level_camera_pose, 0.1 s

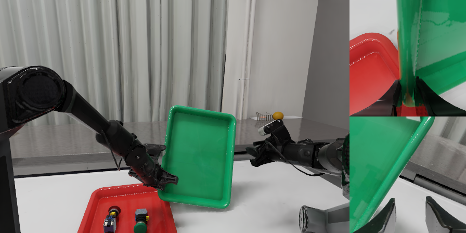R 255 227 582, -41 22 88, 84 -28 46, 29. L -48 346 560, 25 78 57, 93 -3 -37, 14. Camera 434, 0 21 98, 100 0 0
R564557396459522588584472546029 L488587390525578557593497463014

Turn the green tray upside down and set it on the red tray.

R558565391449530581579478558028 L489578398540563567586501448000
